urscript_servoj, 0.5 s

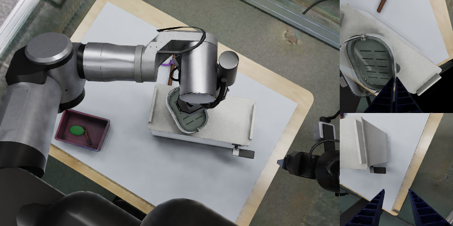R joints -45 -62 50 -99 -81 66 -70, 350 -188 194, 6 34 -94, 33 -89 -31, 49. L joints -59 39 -53 -96 64 86 -29, 365 67 216, 4 -10 -99, 83 -55 9, 6. Camera 149 44 1125, 17 10 -98, 50 -86 0
servoj([-0.7894, -1.0782, 0.8710, -1.7292, -1.4123, 1.1527, -1.2180]) # right
rq_move(134) # right
servoj([-1.0264, 0.6832, -0.9306, -1.6772, 1.1200, 1.5004, -0.5124]) # left
rq_move(240) # left

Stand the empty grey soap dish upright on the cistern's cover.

rq_move(131) # right
servoj([-1.0292, 0.6790, -0.9292, -1.6633, 1.1271, 1.5007, -0.5041]) # left
rq_move(196) # left
